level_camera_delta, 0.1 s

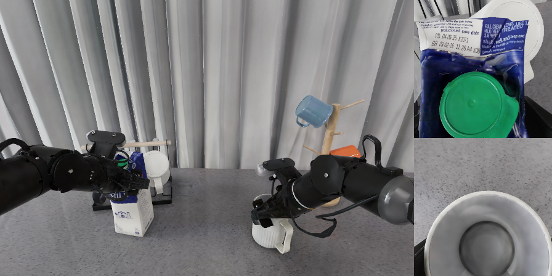R 150 354 401, -24 81 53, 91 1 40, 80. L -190 289 430, 14 63 77, 98 2 -19, 65. Camera 433, 0 39 92, 100 0 0

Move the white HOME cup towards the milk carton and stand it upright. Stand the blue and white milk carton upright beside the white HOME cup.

R500496503502501501491 L499495503502500498493
